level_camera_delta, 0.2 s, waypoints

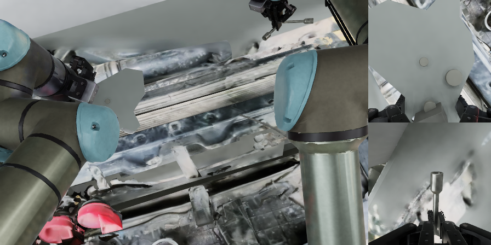R 198 629 901, 18 97 18, -75 1 66, 9. L -310 500 523, -3 87 49, -41 44 -80, 72. Camera 794, -12 76 64, 99 16 0

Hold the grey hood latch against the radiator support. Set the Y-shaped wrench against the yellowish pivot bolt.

R460453453499487499491 L515496484490518501460
